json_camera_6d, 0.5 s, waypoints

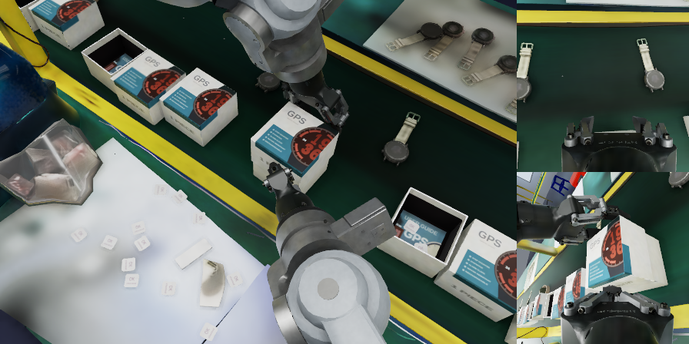R 24 -10 661, -17 -45 88, 45 76 47, 0. L 110 -83 724, 32 37 87, 73 49 -48, 62. Camera 646, 0 -52 -86
{"right": {"position": [0.024, -0.010, 0.661], "rotation": [0.876, -0.477, -0.073, 0.452, 0.756, 0.473], "gripper": 0.000}, "left": {"position": [0.110, -0.083, 0.724], "rotation": [0.609, -0.786, 0.112, 0.726, 0.495, -0.477], "gripper": 0.062}}

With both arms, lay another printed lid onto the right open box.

{"right": {"position": [0.031, 0.004, 0.695], "rotation": [0.878, -0.469, -0.091, 0.453, 0.755, 0.474], "gripper": 0.000}, "left": {"position": [0.106, -0.052, 0.761], "rotation": [0.618, -0.776, 0.125, 0.723, 0.499, -0.479], "gripper": 0.062}}
